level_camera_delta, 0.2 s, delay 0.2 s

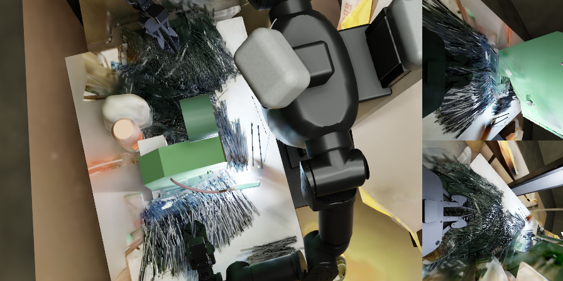R -127 1679 604, 44 77 -46, -72 -1 -69, 12. L -59 1702 16, -20 67 71, 96 0 27, 12. Camera 1739, 0 99 17, 100 0 0

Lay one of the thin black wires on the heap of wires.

R526453482500500500501 L507455474500500501541
